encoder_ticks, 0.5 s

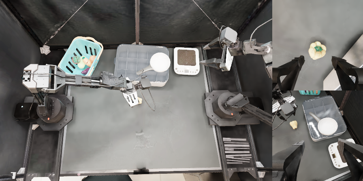R joints -61 -50 28 32 71 -42, 138 -270 371, 27 74 -62, 95 -32 3, 71. L joints 6 14 13 4 54 -15, 54 38 88, 5 -17 -98, 94 34 -1, 68. Camera -271 22 1069, 35 -1 -94, -3 -100 0
1357,1476,2372,2410,2859,1572,71,2115,2204,2198,2088,2660,1873,68

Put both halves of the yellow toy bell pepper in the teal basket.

1357,1476,2372,2410,2859,1572,71,2114,2260,2199,2102,2601,1856,68
